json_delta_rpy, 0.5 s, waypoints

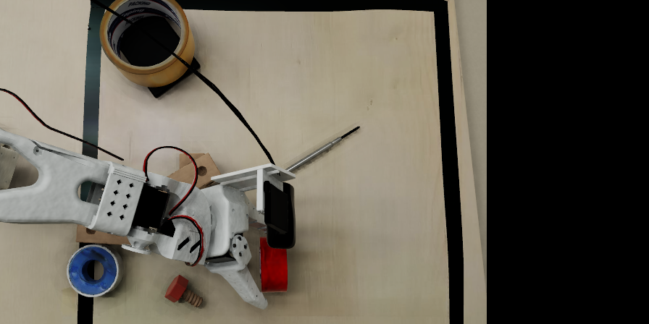R 305 -86 28, 64 -17 -75, 1 98 -21, 66. Camera 286 -73 549, -1 14 -99, 100 1 -1

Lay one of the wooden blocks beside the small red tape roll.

{"arm": {"position": {"x": -82.2, "y": 12.0, "z": 84.6}, "rotation": {"roll": 0.2, "pitch": 20.3, "yaw": 9.9}}}
